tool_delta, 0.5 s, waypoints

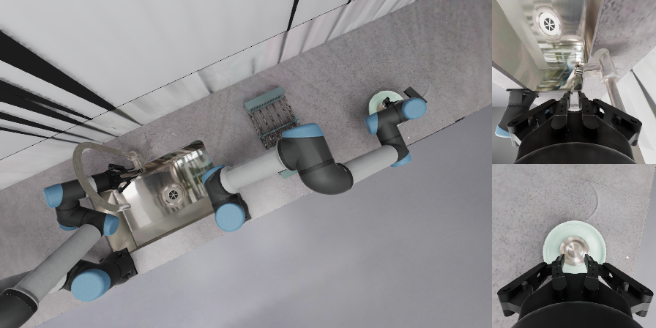R 674 1109 355, 27 92 28, 71 0 -70, 44. L -497 1048 52, 64 70 31, -43 -1 90, 17. Camera 1422, -1 100 9, 100 1 0

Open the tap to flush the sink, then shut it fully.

R500500500500500500500 L500506499500500500499
